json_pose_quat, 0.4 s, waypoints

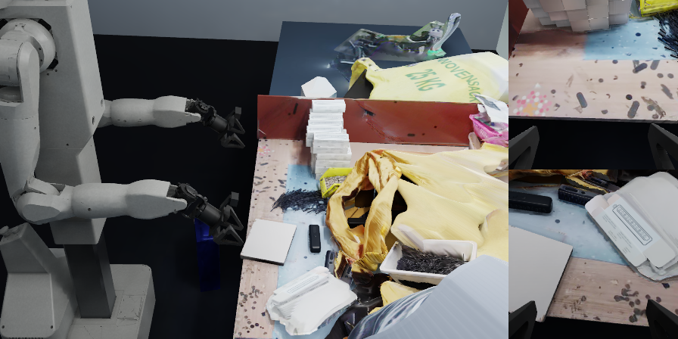R 598 -291 155, 79 -8 -61, 1 -99 14, 89. L 592 289 147, 79 6 -61, -2 -99 -12, 89. Base. Camera 650 -1625 1311, 0 83 -56, 100 0 0
{"right": {"position": [0.598, -0.291, 0.155], "rotation": [0.060, 0.896, 0.037, 0.438], "gripper": 0.089}, "left": {"position": [0.592, 0.289, 0.147], "rotation": [0.052, -0.897, 0.035, -0.437], "gripper": 0.089}, "base": [0.000, 0.000, 0.000]}

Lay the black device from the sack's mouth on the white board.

{"right": {"position": [0.598, -0.291, 0.156]}, "base": [0.020, 0.000, 0.015]}
